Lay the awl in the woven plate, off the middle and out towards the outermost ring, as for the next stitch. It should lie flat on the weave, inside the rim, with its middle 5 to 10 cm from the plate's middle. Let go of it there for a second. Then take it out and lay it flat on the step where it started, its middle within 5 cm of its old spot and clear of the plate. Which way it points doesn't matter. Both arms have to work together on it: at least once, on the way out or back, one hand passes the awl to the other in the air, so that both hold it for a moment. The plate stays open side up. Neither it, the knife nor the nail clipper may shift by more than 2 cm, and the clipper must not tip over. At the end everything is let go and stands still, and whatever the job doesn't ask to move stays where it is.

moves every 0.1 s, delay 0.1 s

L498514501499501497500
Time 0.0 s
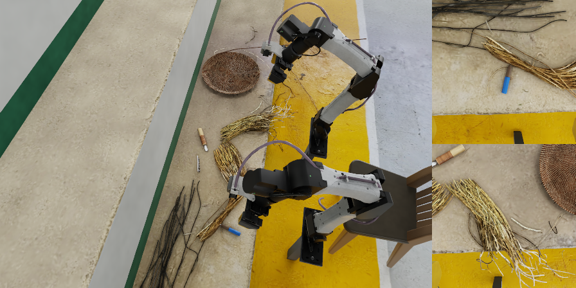C559 R553712463452587511524501597094 L520715329453588509521501598094

L495528501498503493500
L494540501497504490491
L493543503496505489491
L493543504496506489485
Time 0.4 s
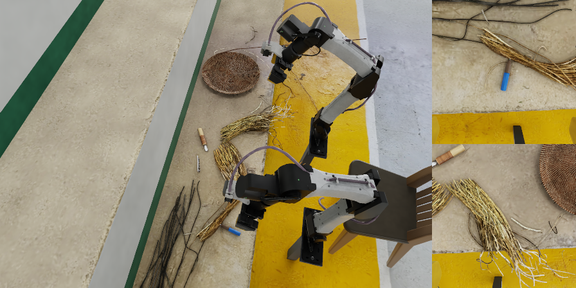C559 R553712463452587511524501597094 L518727329463593509524500597083

L493542503496506490489
L494542502495506490485
L494543503495507489490
L494543503495507489485
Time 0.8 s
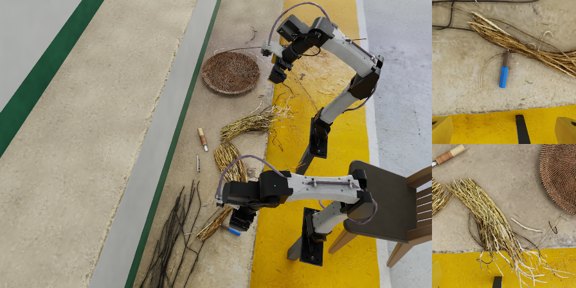C559 R553712463452587511524501597094 L516739330473596507528501596066

L494543502495507489489
L495543502495506489484
L494543502496506490489
L497529502497505493495
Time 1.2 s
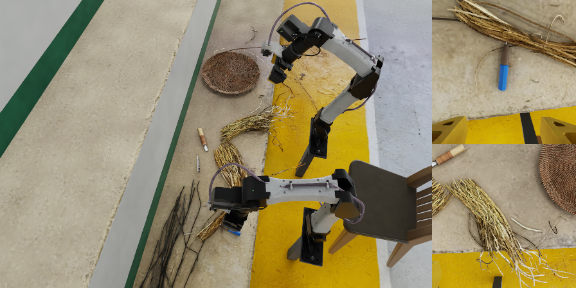C559 R553712463452587511524501597094 L513754330485599505533500594045

L498526501497505493489
L497523502497505494489
L497527502497505494495
L499520502497504495500
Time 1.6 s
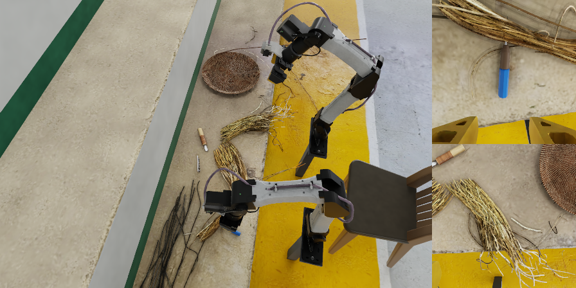C559 R553712463452587511524501597094 L512763331493600503537500593034

L500516502498504496500
L499514502498503496500
L499515501498503496500
L499514502498503497500
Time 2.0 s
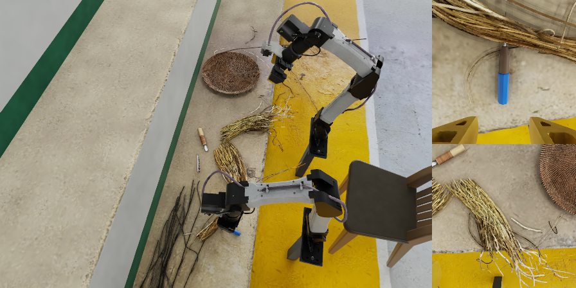C559 R553712463452587511524501597094 L512767331498600502539499592034

L498512502498503498500
L499511502498503497500
L500512501498503497500
L499512501498503497500
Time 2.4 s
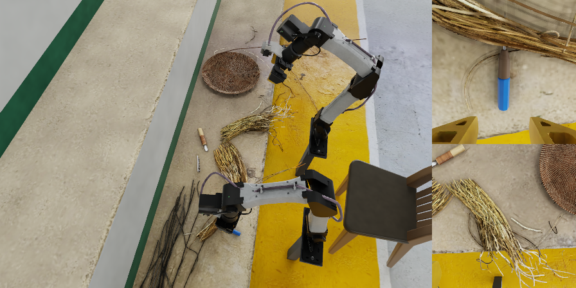C559 R553712463452587511524501597094 L511769331500600501540499592034

L499508501499502498500
L500506502
L500503502
L500502502
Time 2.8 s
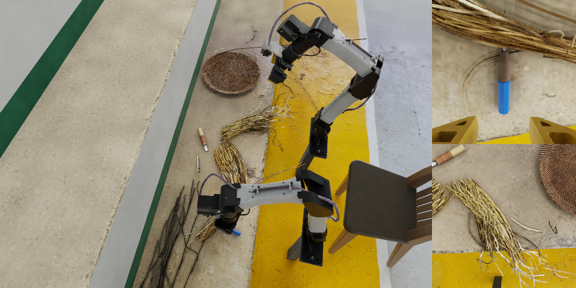C559 R553712463452587511524501597094 L511771331501600501540499592034

L500502502
L500502502
hold
hold
hold
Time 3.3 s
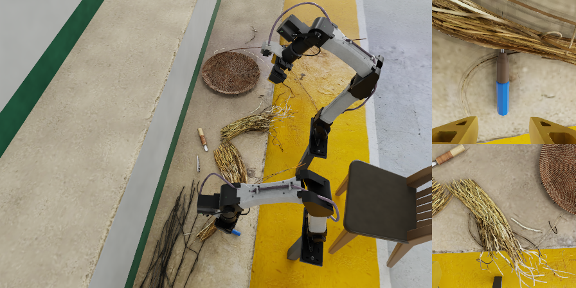C559 R553712463452587511524501597094 L511771331501600500541499591034

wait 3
L501513499
L501525499
L503522499499501499500
L505521499
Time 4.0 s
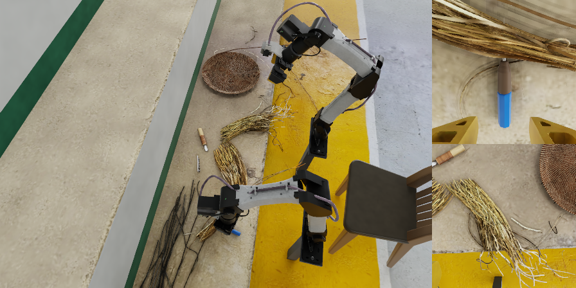C559 R553712463452587511524501597094 L511778331501600500541500591034

L501518499
L502519499
L503515499
L502512500
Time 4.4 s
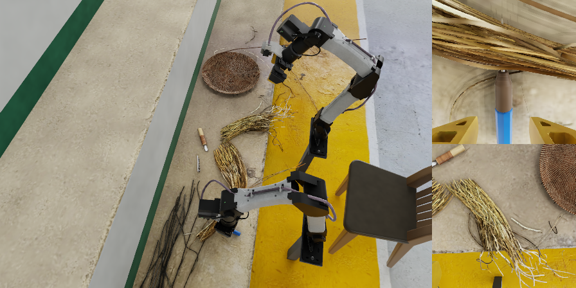C559 R553712463452587511524501597094 L512784331501600499542500591034

L500510500
L501510500
L502509500
L501508500
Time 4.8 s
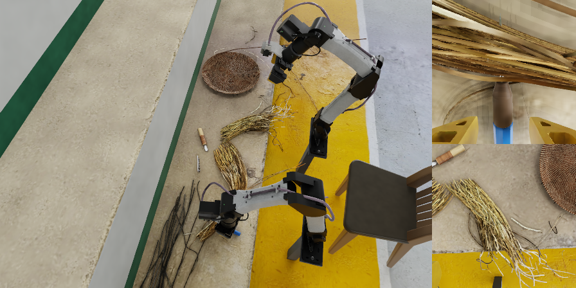C559 R553712463452587511524501597094 L512788331501600499542500591034

L500508500
L500507500
L501505500
L501502500
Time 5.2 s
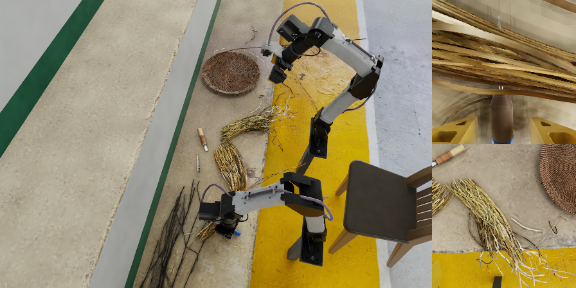C559 R553712463452587511524501597094 L512790331501600499542500591034

hold
hold
L500500500500500499466
L500500500500500499466
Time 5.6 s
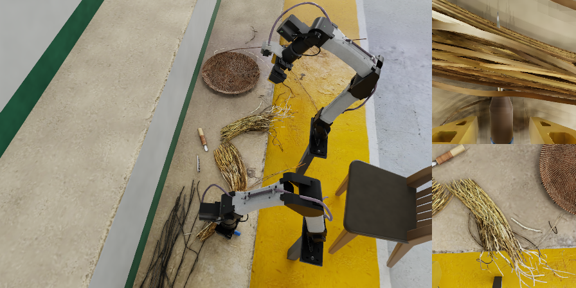C559 R553712463452587511524501597094 L512790331501600499542501591014

L500500500501500499487
L500500500501500499486
L500500500501500500486
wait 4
L505499497
L511498495
L520498492
L527497489
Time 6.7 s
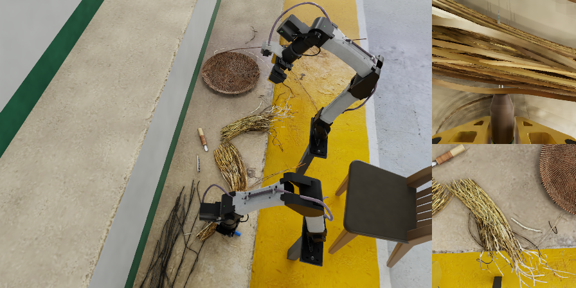C559 R553712463452587511524501597094 L515790330502600499543501590014

L527496487
L525494488
R499504493496499501500 L521484489
R498508486491499501500 L517474491
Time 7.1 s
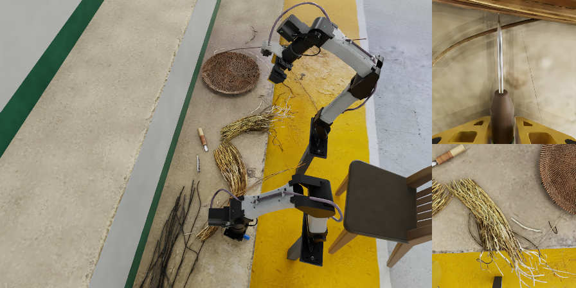C559 R553712463452587511524501597094 L522790326504600499543499590014

R497511482488498502500 L508460494503499503490
R496509479487498503500 L501452497506499503490
R496507479487499504500 L492448500508498505490
R497505479487499504492 L488447507511498507490
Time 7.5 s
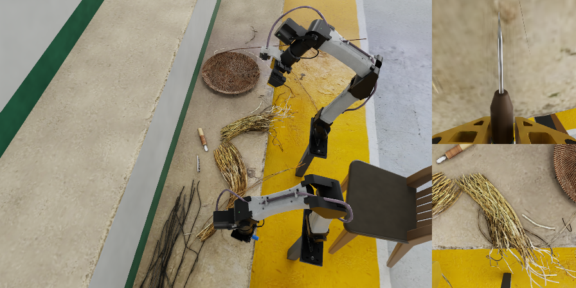C559 R552716460452588502523510597094 L527779324510599502542494591014

R497505478486499504492 L490447513513497506490
R497505477486498504500 L492447517515497505490
R497503482489499504500 L492460513512498506490
R497503480488498504494 L493464521512497506490
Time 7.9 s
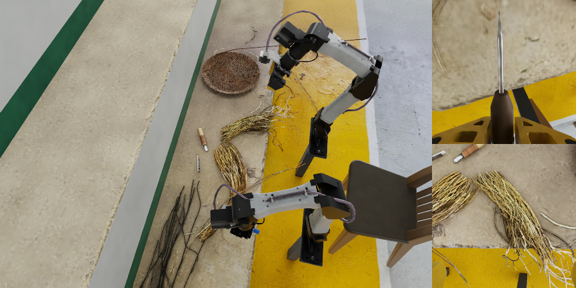C559 R552719456451587493522520596087 L526766328512598514540482590014

R497505477486498504494 L497465529513497504490
R498505478487498503500 L496467528512496504490
R497506476486498503494 L496471535513496504490
R496506473484498504494 L498474540513495503490
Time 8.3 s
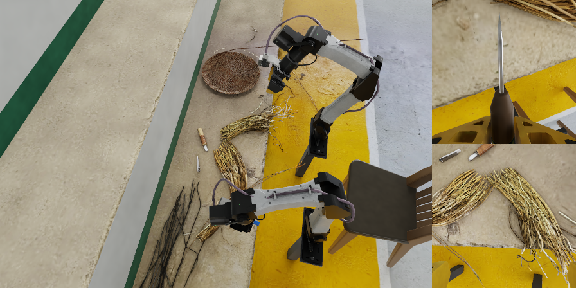C559 R551722452450585484520530593079 L526759334513596524538473588014

R496508470482497504492 L500476546515495502490
R497508469480497504494 L501478549516494501490
R497508468480497504492 L502479549516493500490
R497507467480497504494 L501479550516493500490
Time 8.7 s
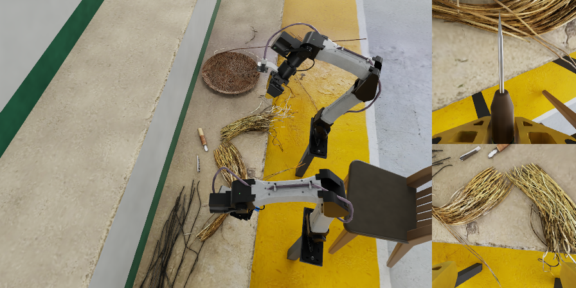C559 R549726445448580471517544588068 L528756348516592536536461585014

R498506467479497504492 L501480550517493499490
R498506468479497503494 L502480550517493499490
R499507468479497503492 L503481550517493498490
R499506467479496503494 L505482550517493496490
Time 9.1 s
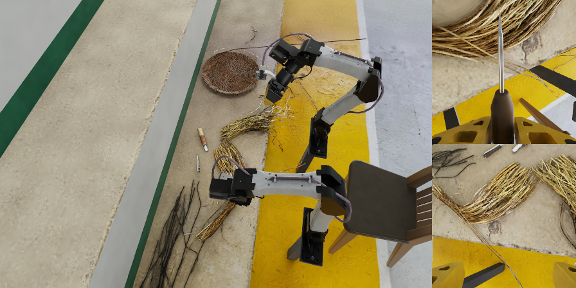C559 R548731438446572457514558580058 L527754363515586549533449579014

R500506467479496502492 L508483549517493495490
R500505467479496502494 L510484548517493494490
R500505468478497502492 L511484547517493493490
R501505468478497501494 L512482546517494492490
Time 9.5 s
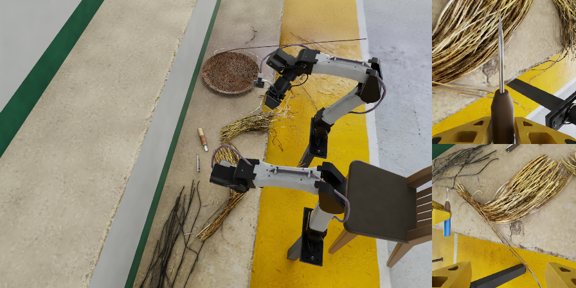C559 R546735430445562445509571570048 L527752378514578561530437572014

R502505468478497501492 L513481546517494492490
R503505469478496500494 L513480545516495491490
R505502476483497498500 L513482530512495492490
R505501478484497498500 L512483527511496492490
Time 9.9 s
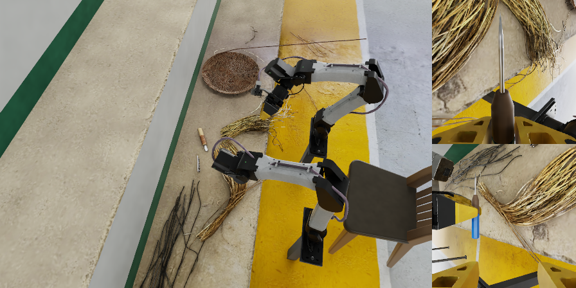C559 R544739423444551434506581558040 L528750391515568572525427563014

R504500479485497500500 L510485526511496493490
R505502479485496499500 L511483527511497494490
R506501483488497498500 L512485518508498493490
R506500485489497498500 L511486514506498494490
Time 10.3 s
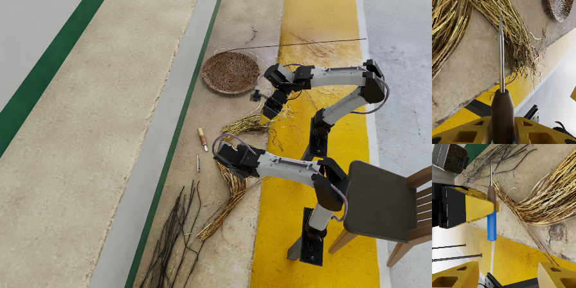C559 R544740419444543429504587550040 L529749399515561577521421558014

R505500486490497499500 L509487514507498496490
R505500486491497499500 L509487515507499496490
R506499487491497498500 L510488512506499496490
R506499488492497499500 L509487511505499497490
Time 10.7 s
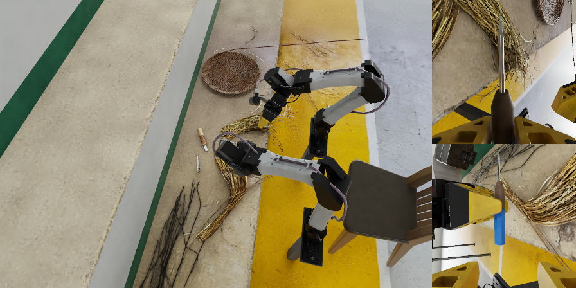C559 R543741417444539427504589545040 L529748403515558580519419555014

R506499488493497499500 L509489510505499497490
R506499488493497499500 L509488511505500497490
R506499489493497499500 L508488510505500497490
R506499491494497499500 L508489507504500497490
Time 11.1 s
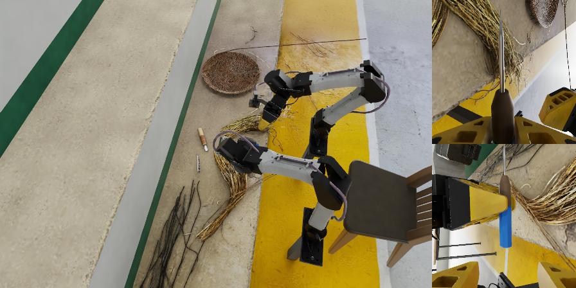C559 R543742415445536425504591541040 L530747406514555582517417553014

R506498492495497499500 L507490504504500497490
R506497493496497500500 L507491502503500498490
R505497493497497500500 L507492502503501498490
R506498494497497500500 L507492502503501499490
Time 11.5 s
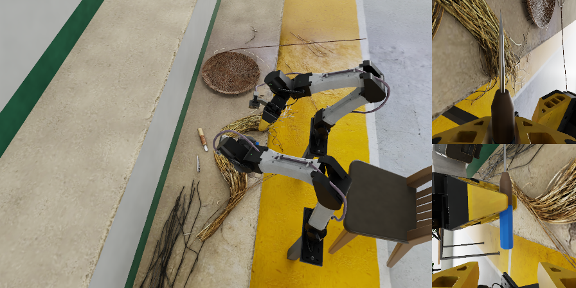C559 R543742415445535424504592540040 L530747407515555582516417553014

R505497494497497500500 L507491502503501499490
R504498495497498500500 L506492502
R503498497 L504491501
R502499498 L502492500
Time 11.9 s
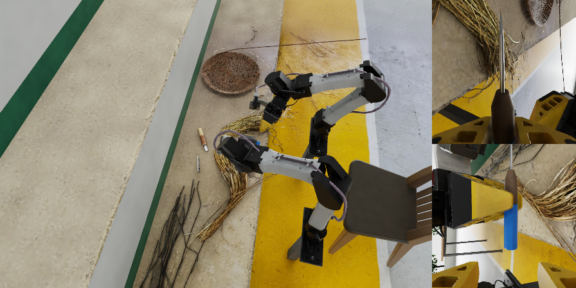C559 R544742413446533422503593537040 L531747407516553583515416552014

L501494500
L500497500
hold
hold
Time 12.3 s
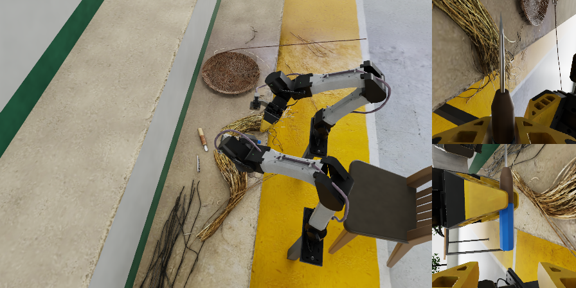C559 R545741413447533422503593537040 L532745407516552584515415550014

hold
R495504491
R492507483
R491511481500502497500
R491515487500504494500
R491514495500505493500
